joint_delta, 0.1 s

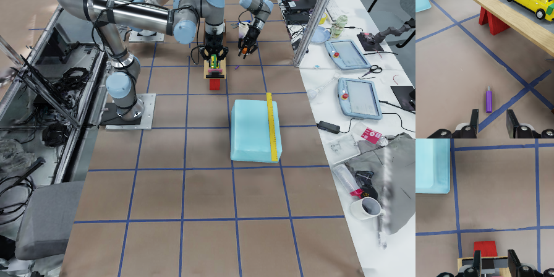R joints 87 -94 105 -102 -93 -273, 463 -277 258, -1 -4 -100, -100 2 0, 33. L joints -96 -142 -58 -98 54 132, 656 16 65, -44 -55 -71, -78 62 1, 34. Camera 434 -1117 997, 0 49 -87, 100 -1 -1

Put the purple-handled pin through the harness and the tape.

R500500500500500500499 L500490507499496503501
